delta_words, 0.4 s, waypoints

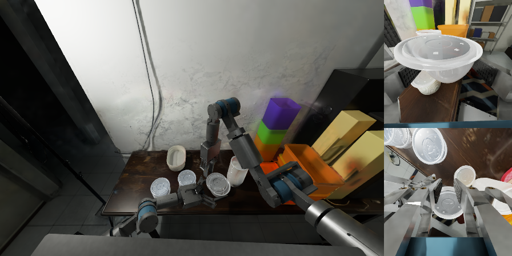R 67 581 391, -1 100 1, 76 0 65, 28. L 131 631 340, 90 27 34, 36 0 -93, 85. Base. Camera 813, -2 60 80, 100 2 0

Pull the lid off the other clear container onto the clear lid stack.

R right 3 down 1 near 8 ccw 5 close 1 L right 1 up 3 away 1 tipaway 0 close 11 B500500500
